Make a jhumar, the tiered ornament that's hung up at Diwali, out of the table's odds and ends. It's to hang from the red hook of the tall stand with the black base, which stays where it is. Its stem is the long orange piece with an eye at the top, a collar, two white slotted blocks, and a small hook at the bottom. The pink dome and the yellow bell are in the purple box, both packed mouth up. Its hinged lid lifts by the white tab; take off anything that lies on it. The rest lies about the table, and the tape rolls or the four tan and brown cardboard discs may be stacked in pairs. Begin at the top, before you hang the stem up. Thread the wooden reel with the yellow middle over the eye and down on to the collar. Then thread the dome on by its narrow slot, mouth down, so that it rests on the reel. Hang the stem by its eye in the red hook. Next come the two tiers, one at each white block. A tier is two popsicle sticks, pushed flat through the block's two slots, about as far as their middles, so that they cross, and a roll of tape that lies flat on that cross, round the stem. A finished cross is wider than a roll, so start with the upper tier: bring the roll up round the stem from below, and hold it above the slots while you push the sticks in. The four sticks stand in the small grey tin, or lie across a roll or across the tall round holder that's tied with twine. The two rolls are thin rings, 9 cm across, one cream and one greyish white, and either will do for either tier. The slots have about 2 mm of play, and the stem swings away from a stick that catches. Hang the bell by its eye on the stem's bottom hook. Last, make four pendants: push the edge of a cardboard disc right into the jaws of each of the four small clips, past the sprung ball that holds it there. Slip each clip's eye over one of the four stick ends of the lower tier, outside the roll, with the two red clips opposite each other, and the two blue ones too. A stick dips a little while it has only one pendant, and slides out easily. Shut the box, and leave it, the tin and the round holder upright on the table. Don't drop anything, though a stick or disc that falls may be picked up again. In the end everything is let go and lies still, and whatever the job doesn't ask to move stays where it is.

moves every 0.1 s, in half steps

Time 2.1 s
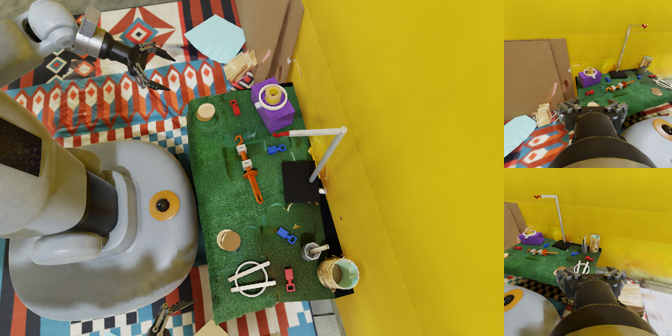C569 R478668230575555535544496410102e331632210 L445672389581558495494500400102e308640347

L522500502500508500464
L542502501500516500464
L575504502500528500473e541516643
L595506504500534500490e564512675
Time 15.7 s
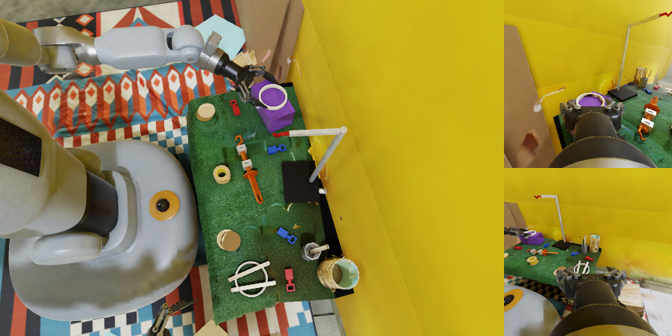C569 R478668230575555535544496410102e331632210 L519688381586531459457501410090e366655395

L500500500500500500486
L500500500500500500489
L500500500500500500492
L500500500500500500492
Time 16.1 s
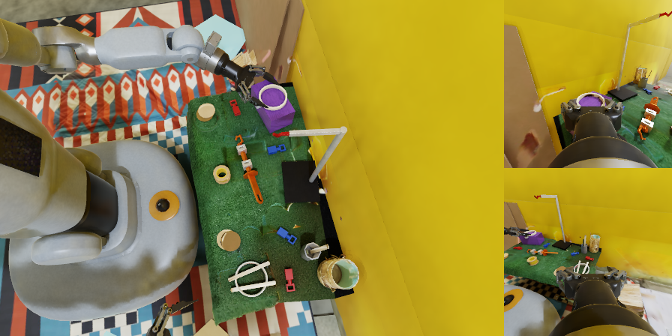C569 R478668230575555535544496410102e331632210 L519688381586531459457501410088e366655395

hold
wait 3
L500486500
L500472500
L480452488500506500490
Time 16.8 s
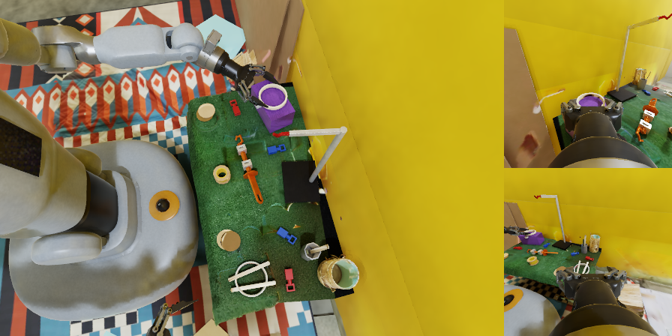C569 R478668230575555535544496410102e331632210 L518685380585532458456500410088e364654395

L459440477500512498490
L432456460500520498490
L412478447500526500490
L404502443502528500490
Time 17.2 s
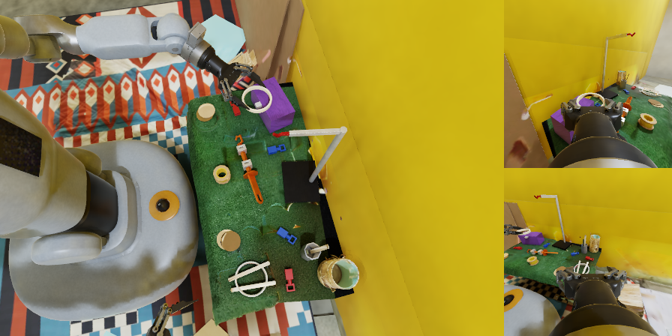C569 R478668230575555535544496410102e331632210 L504678371578531446443500418088e355649399

L406514444502528498490
L408530444500526500490e456486497
L410540446500526502490e461490491
L415550449500524500490
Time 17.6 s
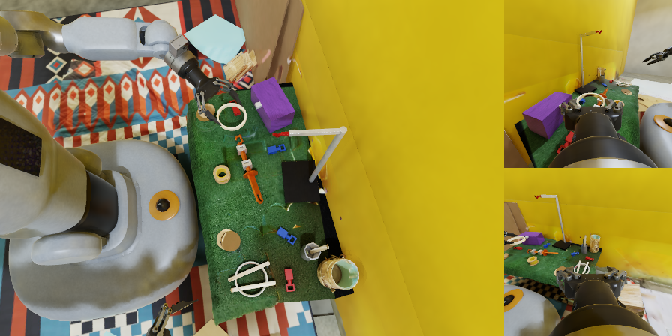C569 R478668230575555535544496410102e331632210 L485684360566531432428501431088e347646400

L418560454500522500490
L424572457500520502490
L432576458500520502490
L456566472500512502490
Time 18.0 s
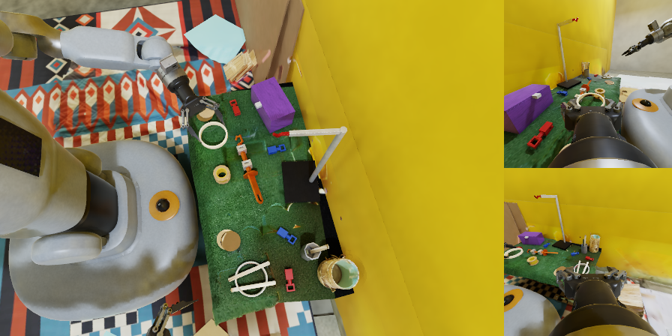C569 R478668230575555535544496410102e331632210 L471698351555531423419502442088e344646398

L478554488500504502490
L492540497
L498536500
L500528500
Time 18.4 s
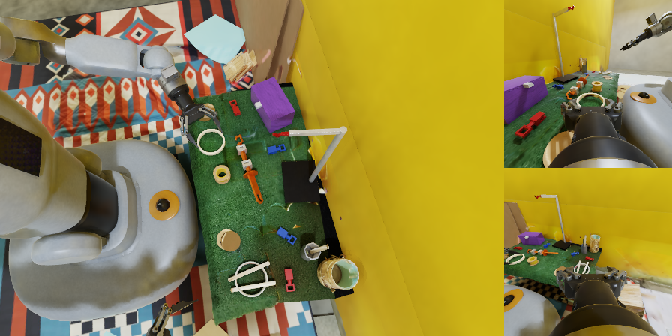C569 R478668230575555535544496410102e331632210 L469706350555531422418501443088e345648396

L500520500
L500510500
hold
hold
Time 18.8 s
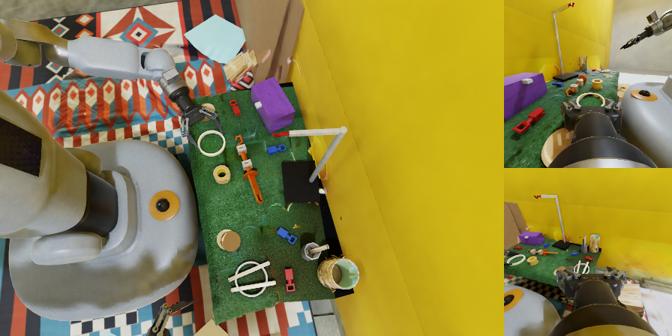C569 R478668230575555535544496410102e331632210 L469708350555531422418501443088e346649395

hold
L500500498500502500514
L500500498500502500514
L500500500500500500512
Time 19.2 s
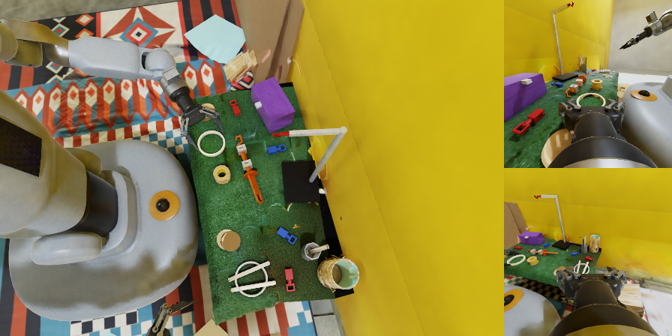C569 R478668230575555535544496410102e331632210 L469708350554531422418501443097e346649395

L500500500500500500505
hold
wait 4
L489494516
L479488531
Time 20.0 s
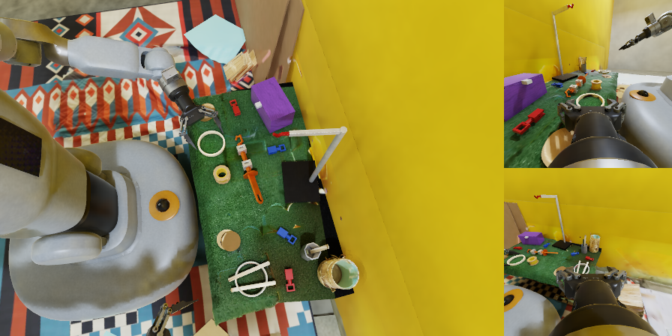C569 R478668230575555535544496410102e331632210 L467707351554531422417501444099e345648396

L475486542
L475484542
L486490526
L494498509
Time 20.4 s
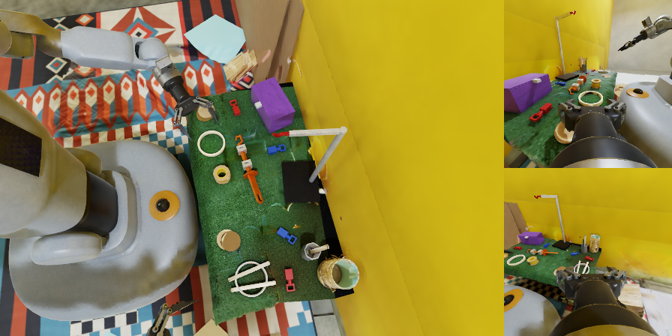C569 R478668230575555535544496410102e331632210 L464705358554531422418501443099e342645398

hold
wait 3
L513494506498486500492
L528490513498474498492
L542484515497456495484
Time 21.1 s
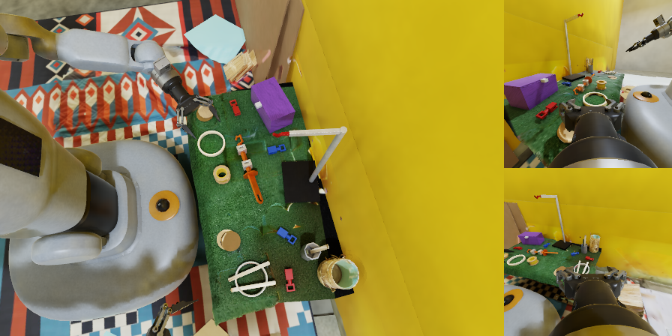C569 R478668230575555535544496410102e331632210 L468704360565530431427502432094e338645394

L553478523497444493484
L552474519495440493484
L555470521495440491484
L556470519495440491484
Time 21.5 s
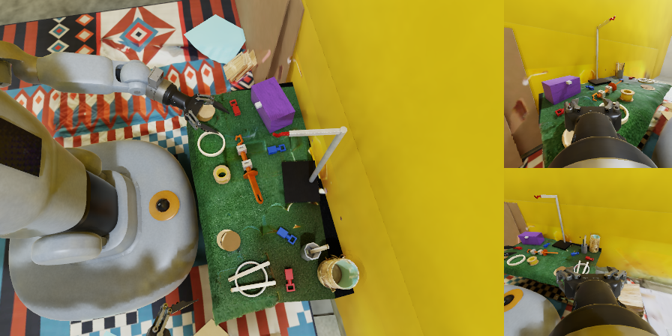C569 R478668230575555535544496410102e331632210 L480700366591525466464503407074e329650377

L558472520495440491484e492544377
L558470518495440491484e510544380
L560470516495440491484
L549474508495454493484
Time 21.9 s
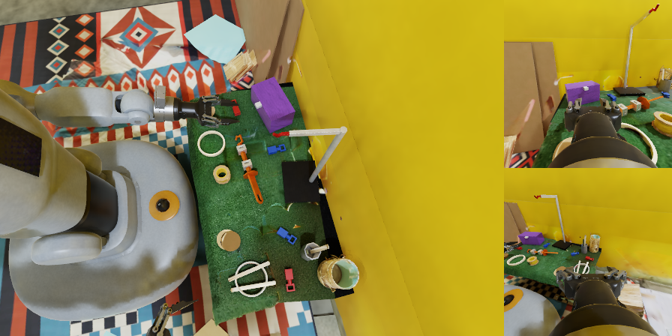C569 R478668230575555535544496410102e331632210 L492695372598519508507502400055e330658354

L538482502495468495484e534522469
L519492505498484498484e517508509
L510498491500498500484
L500504498500500500484
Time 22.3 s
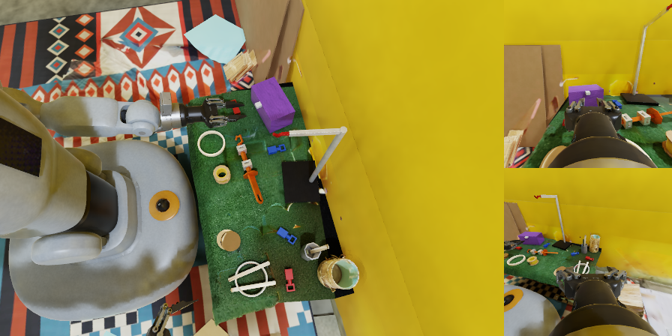C569 R478668230575555535544496410102e331632210 L495693373597517518519501402036e334661351

L501502496500500500484
L500504498500500500484
L500502498500500500484
L500502498500500500485
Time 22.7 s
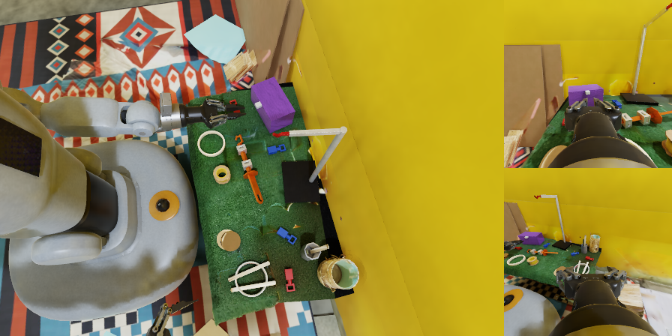C569 R478668230575555535544496410102e331632210 L495693373597517518518501402017e334661351

L500500498500500500488
L500500500500500500490
L500500500500500500492
L500500500500500500495
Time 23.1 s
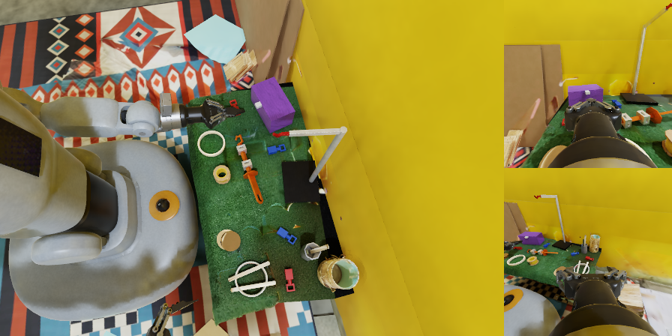C569 R478668230575555535544496410102e331632210 L495693373597517518518501402000e334661351

hold
hold
L521506510
L540510517
L545508520e542514550
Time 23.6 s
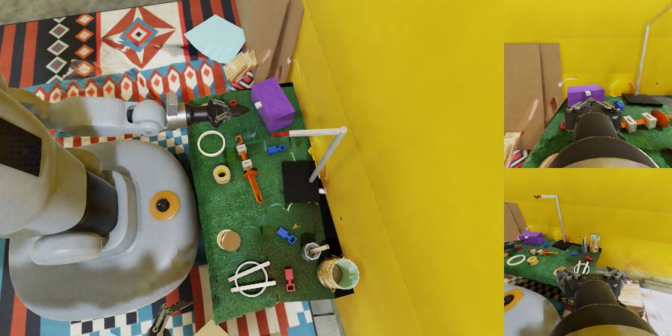C569 R478668230575555535544496410102e331632210 L500694375597517519519500402000e338663353

L541506521e538508561
L527484511501500506500
L514462502498500510500
L510434500499500508500e506494537
